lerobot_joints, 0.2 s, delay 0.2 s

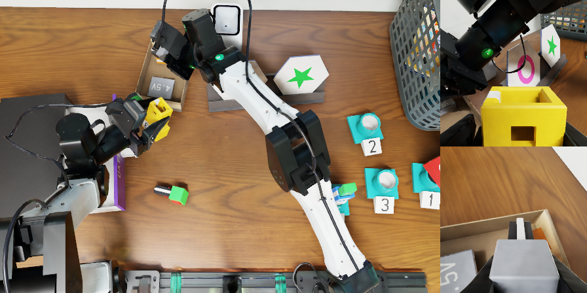R joints 31 150 131 -20 -19 -28, 552 153 98, 45 66 -60, 88 -43 20, 33. L joints 7 87 27 44 54 16, 356 157 172, 65 -74 -17, -76 -65 -6, 52. Camera 26 34 900, 33 -2 -94, 0 -100 2
{"right_j1.pos": 31.0, "right_j2.pos": 150.5, "right_j3.pos": 131.2, "right_j4.pos": -20.2, "right_j5.pos": -19.1, "right_j6.pos": -28.2, "right_grip.pos": 34, "left_j1.pos": 6.7, "left_j2.pos": 86.8, "left_j3.pos": 26.6, "left_j4.pos": 44.0, "left_j5.pos": 54.4, "left_j6.pos": 16.2, "left_grip.pos": 53}

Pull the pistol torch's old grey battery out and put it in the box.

{"right_j1.pos": 31.6, "right_j2.pos": 153.4, "right_j3.pos": 129.0, "right_j4.pos": -18.2, "right_j5.pos": -19.2, "right_j6.pos": -27.9, "right_grip.pos": 0, "left_j1.pos": 6.7, "left_j2.pos": 86.8, "left_j3.pos": 26.6, "left_j4.pos": 44.0, "left_j5.pos": 54.4, "left_j6.pos": 16.2, "left_grip.pos": 12}
